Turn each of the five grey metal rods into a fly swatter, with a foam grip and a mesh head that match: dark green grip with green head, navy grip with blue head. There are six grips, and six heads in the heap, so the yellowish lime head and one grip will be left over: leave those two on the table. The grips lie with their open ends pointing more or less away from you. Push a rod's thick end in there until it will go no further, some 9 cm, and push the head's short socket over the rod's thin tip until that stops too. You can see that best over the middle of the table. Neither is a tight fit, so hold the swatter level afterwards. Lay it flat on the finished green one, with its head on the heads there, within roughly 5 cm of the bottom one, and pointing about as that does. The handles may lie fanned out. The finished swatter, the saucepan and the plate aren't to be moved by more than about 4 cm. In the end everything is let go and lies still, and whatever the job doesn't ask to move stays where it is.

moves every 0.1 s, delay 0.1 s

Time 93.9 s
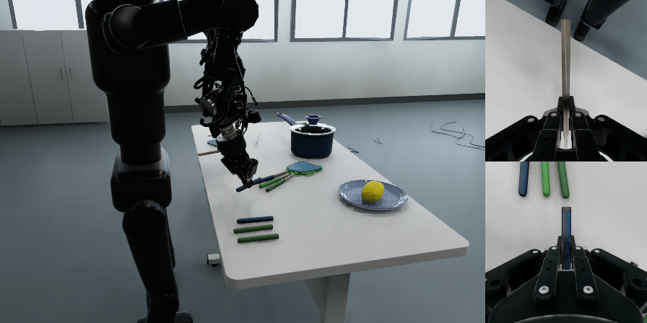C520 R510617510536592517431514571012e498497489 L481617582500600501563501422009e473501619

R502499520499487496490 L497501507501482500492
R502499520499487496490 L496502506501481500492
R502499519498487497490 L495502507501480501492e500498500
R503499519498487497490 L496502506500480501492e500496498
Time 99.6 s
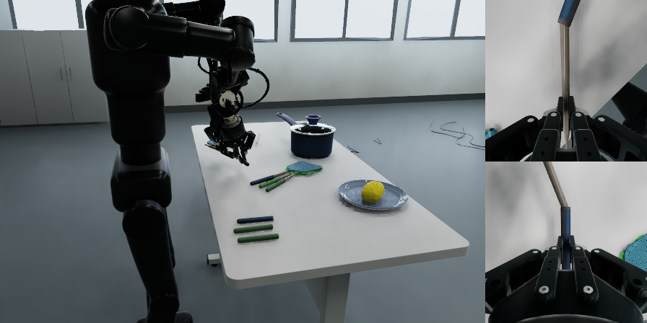C520 R506617568521589541414537464012e498518495 L482619591495600506575500566009e474498615

R503497504501496499490e501505493 L508500498499508500492
R501498504501498500490 L507500498499507500492
R501498504501496500490 L508500499499509500492e502494488
R502498504501496500490 L509500498499508500492e502493485
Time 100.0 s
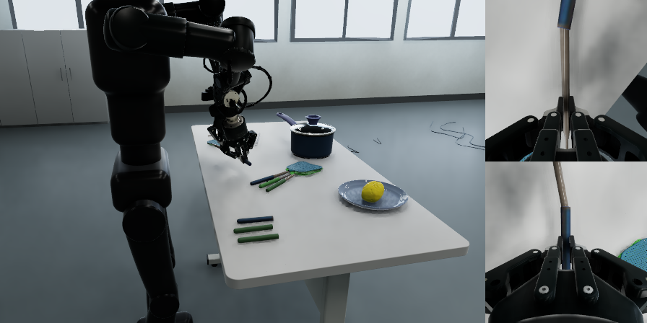C520 R507617568520589542417538460012e498519494 L485619592495600506582501558009e474498615

R502498504 L509499498500507499492
R502498503501498499490e500504495 L508500498499506499492
R501498502501497500490e500505494 L507500497499505500492
R502499501 L508500497500504500492e501498489
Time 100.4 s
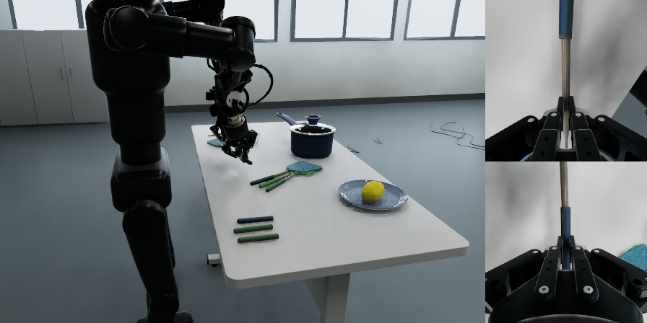C520 R507616569517588544419538456012e498519494 L488619591496600505587501549009e475496611

R502500501 L506500499500503500492e501497488
L503500499
hold
hold
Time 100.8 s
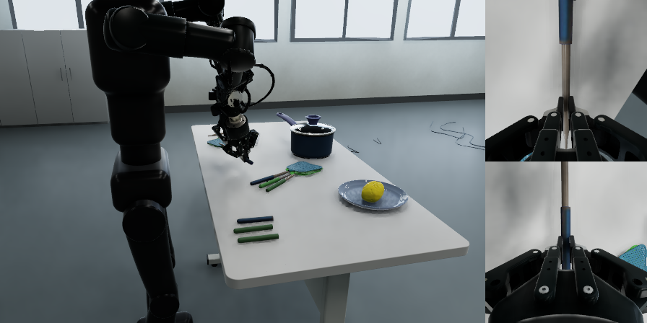C520 R507616570517588544418538457012e498519493 L489619591496600505588501547009e475496608

hold
hold
hold
hold
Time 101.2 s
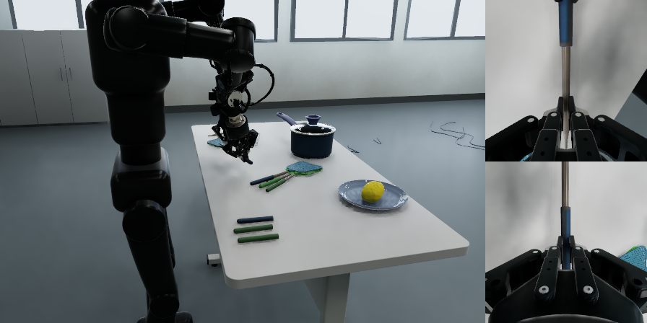C520 R507616570517588544419538456012e498519493 L489619591496600505588501547009e475496608

hold
L504499494
L507499488
L507499487
L505499490
L504500492
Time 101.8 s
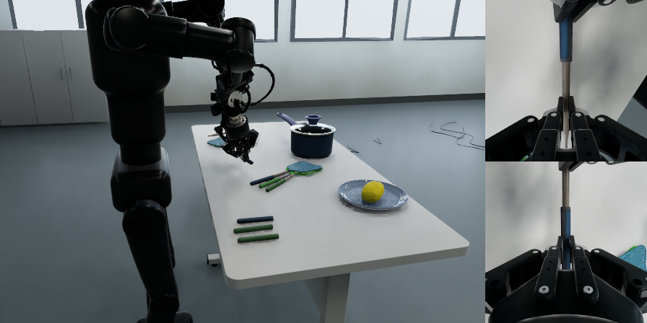C520 R507616570517588544419538456012e498519493 L492619587496600505588501547009e475496605

L504500492
L503500492
L502500494
L502500494
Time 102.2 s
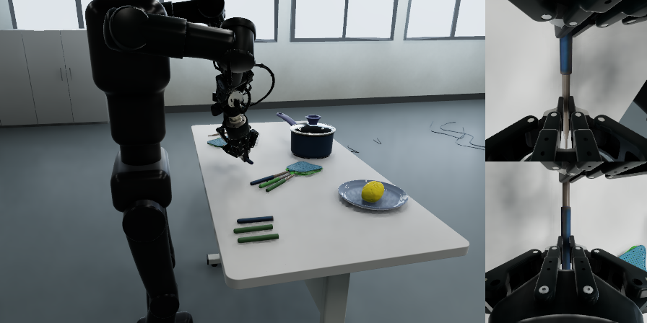C520 R507616570517588544419538456012e498519493 L494619584497600506588500547009e476497603

L502500494e500500491
L501500495500500500516e500500493
L501500498501500500516
L500500500500500500513
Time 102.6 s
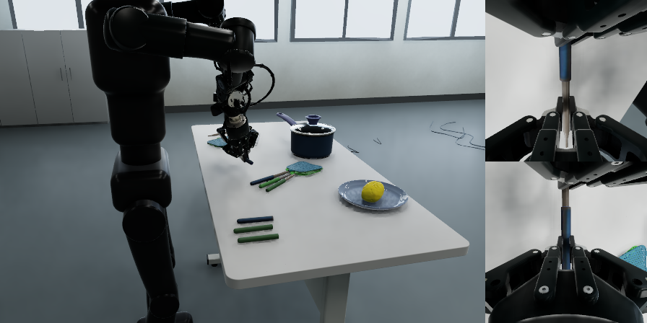C520 R507616570517588544419538456012e498519493 L494619583496600506588501547016e476497601

hold
hold
hold
hold
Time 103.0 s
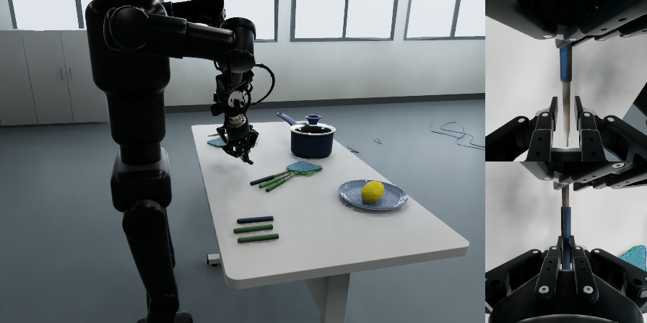C520 R507616570517588544419538456012e499519492 L494619583496600505588501547024e475496602

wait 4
R504500492 L497491505
R509499484 L495482509
R516498474499500500490 L498483520498499498500
R519496469 L499489528496498496500
R514496480 L499495521498498498500
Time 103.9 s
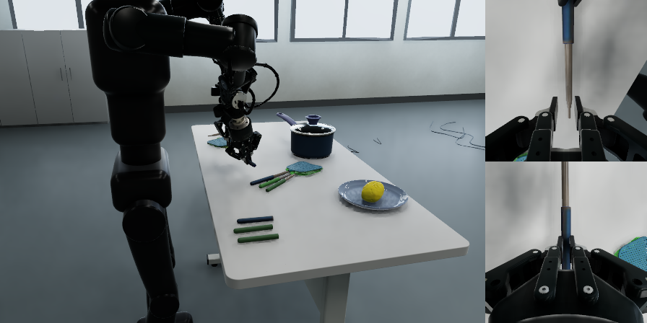C520 R510616563516588544419537455012e499517488 L492614588497600503588501547024e474492607

R513494483498501502490 L500498522496498498500
R512492480498500504490 L500500529494499496500
R519491477498501502490 L497501535495497497500
R518489477497500503490e500478493 L495501533494497497500
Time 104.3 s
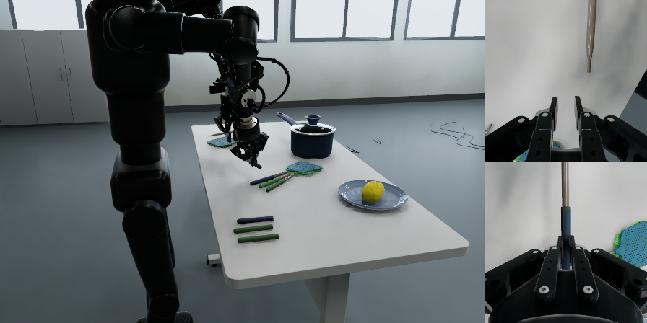C520 R514615555512590542417533455012e500512482 L492613599502600497588499548024e471489618

R517486477497500505490e499476495 L496501535493497496500
R519485479497501503490 L496501534494497497500
R518486479496501504490 L497501534494497497500
R515485478496500506490 L497501536494497497500
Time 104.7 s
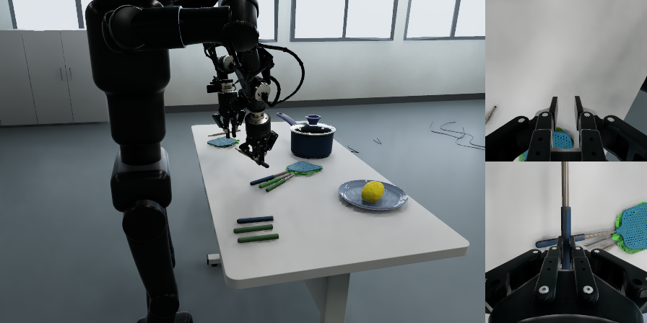C520 R519610544503593537415522452012e500504479 L491613613508599486587500550024e465488631

R517485480497501504490 L498501536495497497500
R515488482497501504490 L499506529496498497500
R512490485498501504490 L499510524496498497500
R511491488498501502490e499489504 L497510519497498499500
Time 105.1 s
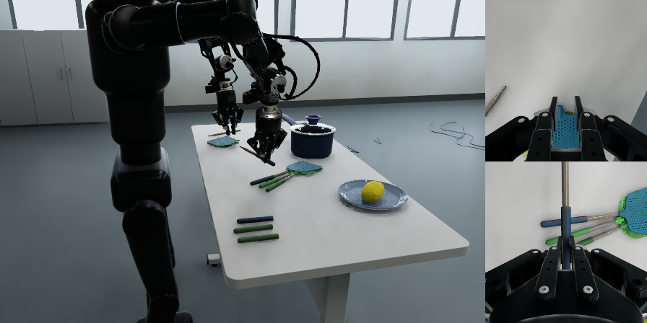C520 R524606537496594533413514452012e499501477 L491615624513597479585499552024e460490639

R509492490498501502490e499489507 L497508516498498499500
R508494494 L499506511
R506495496499500500490 L499507507
R504496495499500501490 L500508503
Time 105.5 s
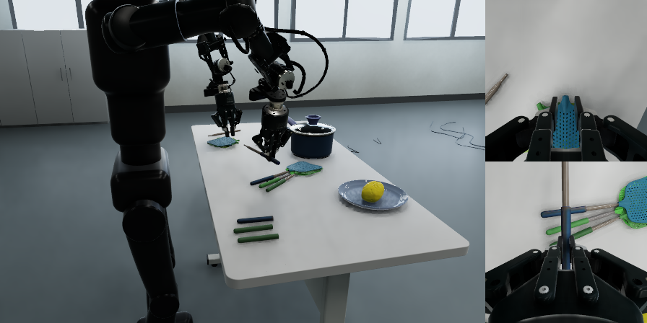C520 R526604534494595532413511452012e499498478 L490618629515596478584500554024e458494642

R505496496 L500508501
R505496495499500501490e499492508 L501507501
R504496495e499491510 L501507501
R506496496499499500490 L501508500
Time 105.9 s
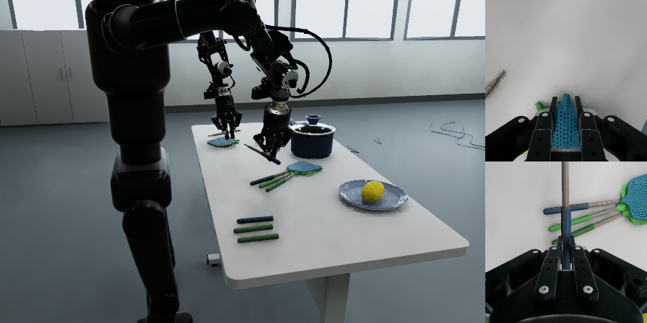C520 R527603532492595531413508452012e499497479 L490621630515596478584500554024e459496642

R504497498 L501505500
R502498500 L501502500
R501499500
hold
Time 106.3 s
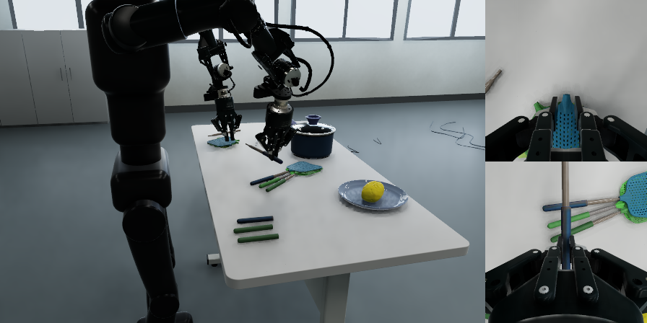C520 R528603532492595530413508452012e498496480 L490622630515596478584500554024e459498642

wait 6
L500503500
L501506500499499500500
L500505500
L499505500
L500506500
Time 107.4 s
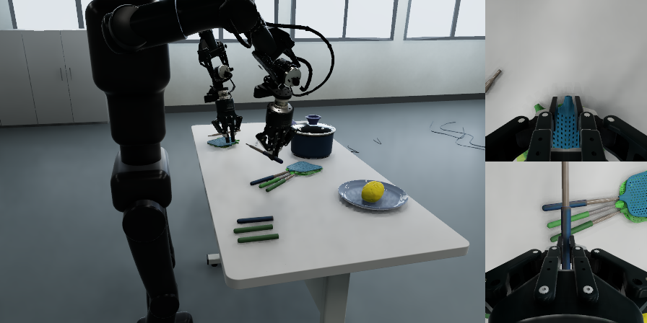C520 R528603531492595530413508452012e498496480 L490624630515596477584500555024e460500642

L500505500
L499505500
L500506500500499500500
L499506500
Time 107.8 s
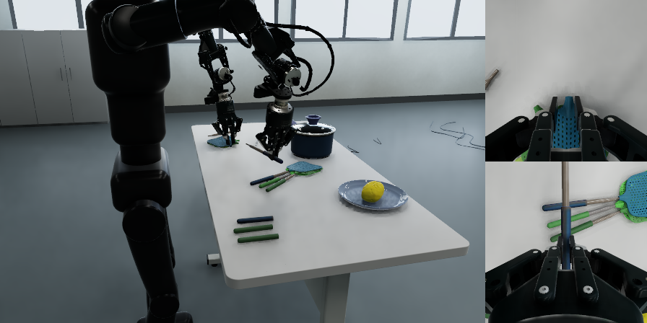C520 R528603532492595530413508452012e498496480 L491626630515596477584500555024e460502642

L499506501
L500500500
L500500500500500500500
hold
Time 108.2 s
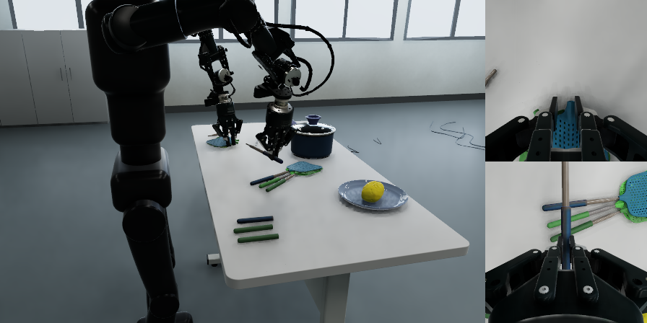C520 R528603532492595530413508452012e498496480 L491627630516596477583499555024e460503642

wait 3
L499499502
L498499503
L496499504
L495500504
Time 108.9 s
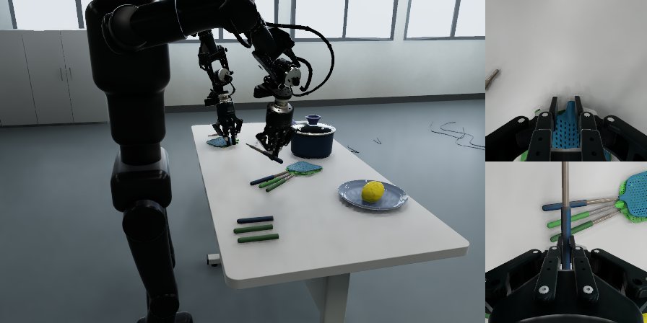C520 R528603532492595530413508452012e498496480 L491627631516596477583499555024e460503642

L496500503
L497501501
L497501501500500500476
L498501500500500500476
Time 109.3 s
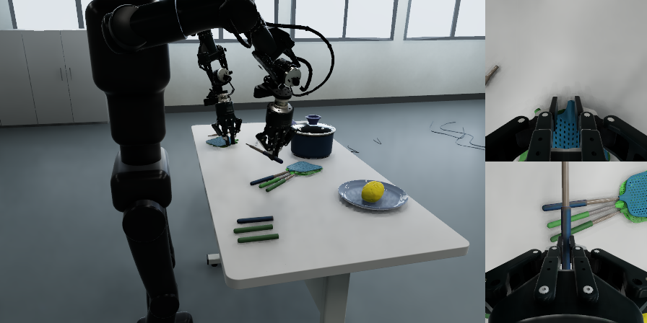C520 R528603532492595530413508452012e498496480 L490627631517596477583499555012e459503643

L498501501500500501488
L498501500500500501492
L499500500500500500492
L499500500500500500492
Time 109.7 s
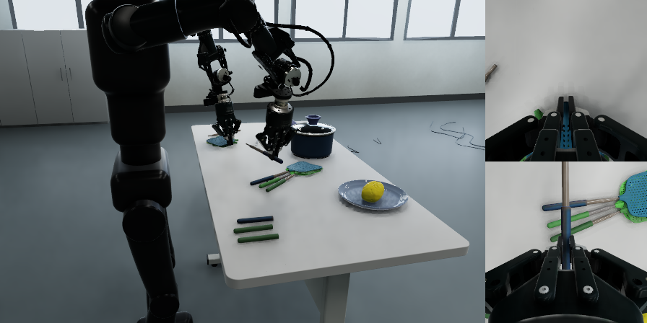C520 R528602532492595530413508452012e498496480 L490627631516596477583499555009e459503643

hold
hold
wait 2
L500489500
L500477500
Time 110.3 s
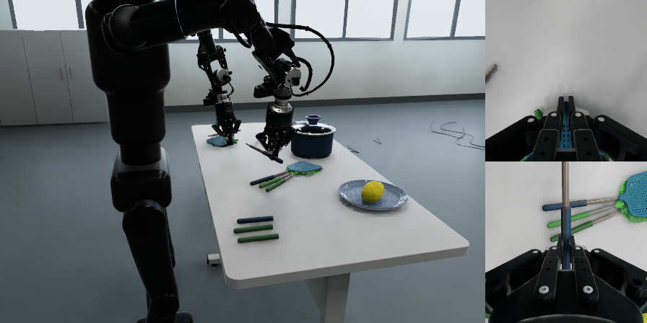C520 R528602532492595530413508452012e498496480 L489627631516596477583500555009e459502643

L504471498
L505471495499500498492
L506477481495501495492
L508484471493502493492
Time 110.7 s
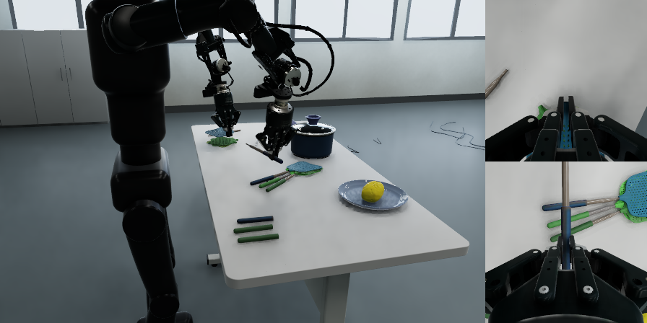C520 R528602532492595530413508452012e498496480 L490616628518595474584499555009e457493644

L506491475494502495492
L507494475494502495492
L508495468492502493492
L506496464491502493492e496508506
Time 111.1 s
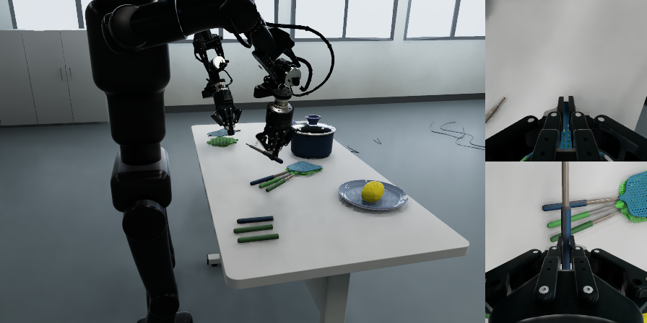C520 R528602532492595530413508452012e498496480 L492613617524591465585498553009e455492645

L504497464491502493492e496510506
L505496464491501493492
L505497464491501494492
L505497463491502493492
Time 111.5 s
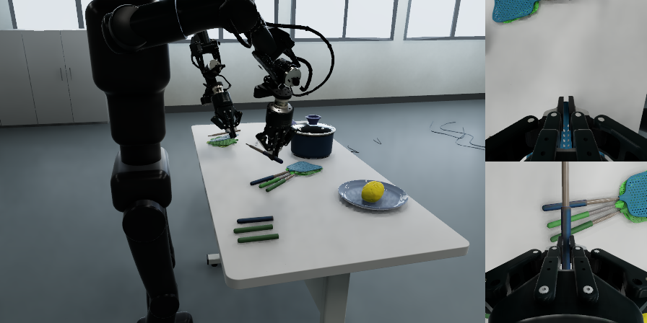C520 R528602532492595530413508452012e498496480 L495610603532583453586496551008e455496646

L504497463491503493492
L504497463491503494492
L504498466492502494492
L503498470493502495492
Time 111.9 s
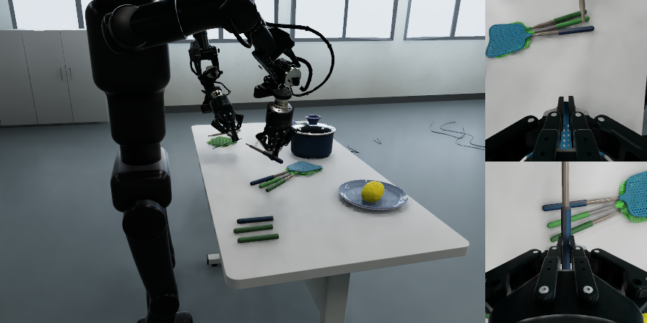C520 R528602532492595530413508452012e498496480 L497608586539571441587493549008e457502645

L502498475494501496492
L504498480495501496492e501512500
L502499484496501497492
L504501489
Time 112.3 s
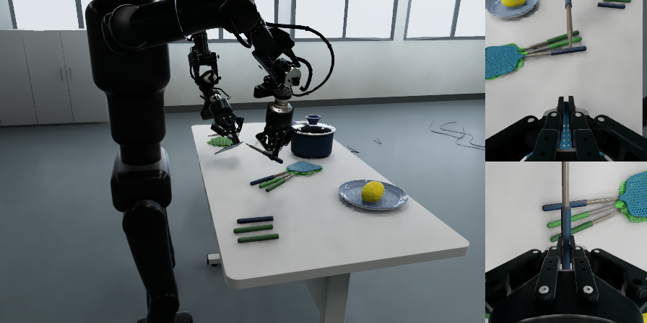C520 R528602532492595530413508452012e498496480 L498607578541565436588492547008e458506644

L504501491
L505501492
L505501493499500499492
L505501493
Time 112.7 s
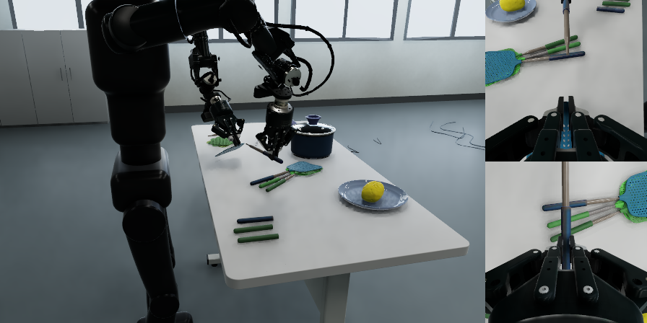C520 R528602532492595530413508452012e498496480 L499608575541564435588492547008e459508643

L504501493
L504500494
L503500497
L503500499
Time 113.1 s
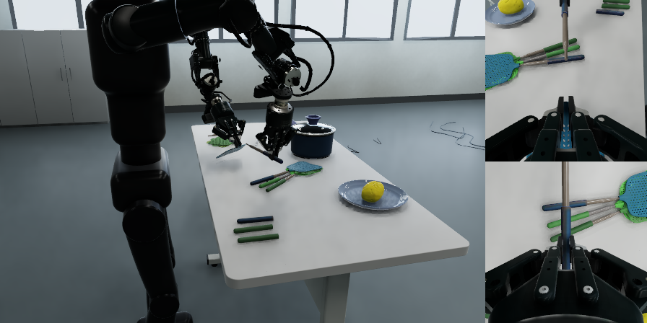C520 R528602532492595530413508452012e498496480 L499608572541563434588492547008e460509642

L503500500
L503500500
L502500500
L502500500
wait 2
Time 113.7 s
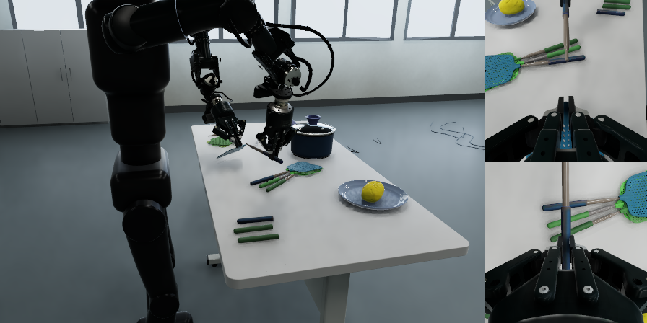C520 R528602532492595530413508452012e498496480 L500608572541563435588492547008e461509641

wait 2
L507494491498500499492
L514488481497500498492
L512488481
L509491486
L507495488
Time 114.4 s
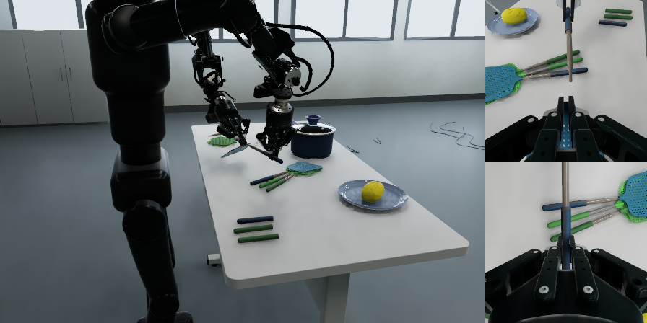C520 R528602532492595530413508452012e498496480 L505604566543561433587491548008e463509639

L505496487
L503497490
L502497492
L500498493
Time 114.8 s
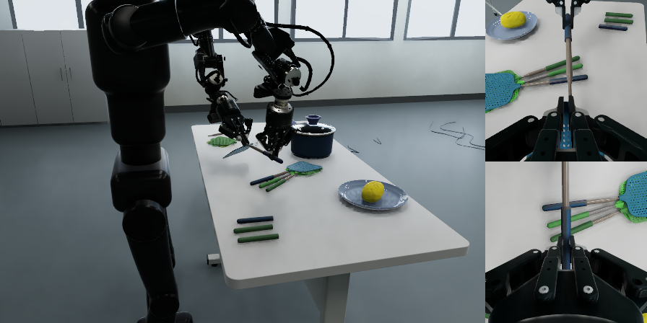C520 R528602532492595530413508452012e498496480 L506604563543561433587491548008e464509637

L499498493
L499498494
L500498494
L504498496
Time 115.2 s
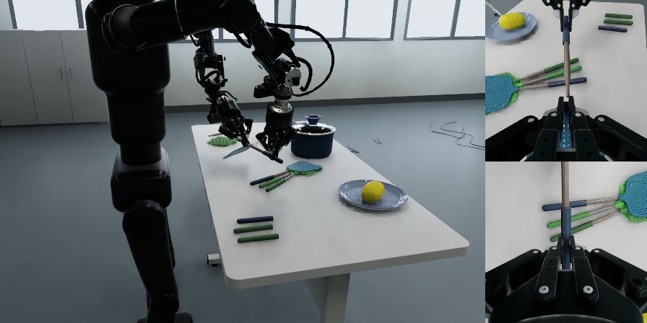C520 R528602532492595530413508452012e498496480 L506603560543561433587491548008e465509636

L507498498
L505497498
L500497496
L499496496
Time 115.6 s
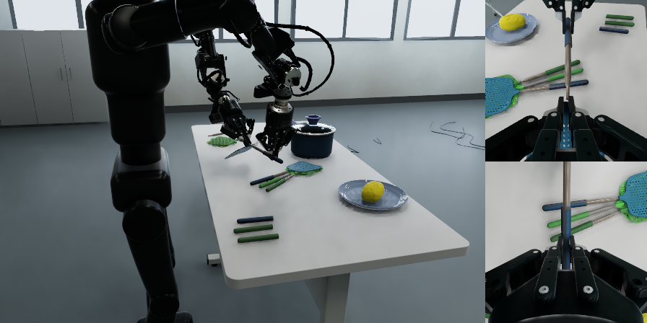C520 R528603531492595530413508452012e498496480 L508603560543561433587491548008e465509636

L499495497
L501495498
L501495498
L501496498
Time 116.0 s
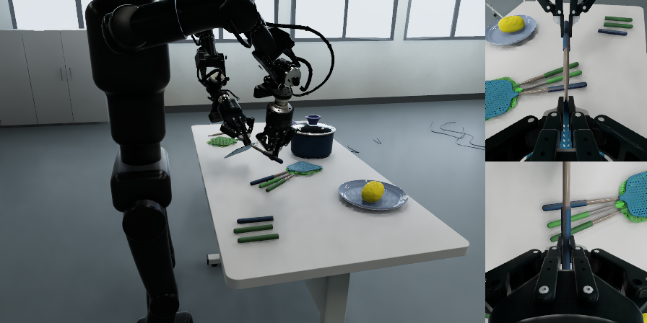C520 R528603531492595530413508452012e498496480 L508602559542561433588491548008e466508635

L501496498
L502497498506499503492
L502498498511499506492
L502496494512501507492
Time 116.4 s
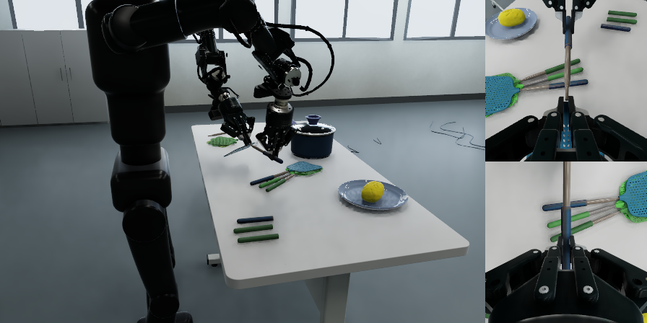C520 R528602531492595530413508452012e498496480 L508602559540569439587492549008e467504632

L502497495513500507492
L502497494513500506492
L502497494513501506492e508488479
L503498495513501506492e507491478
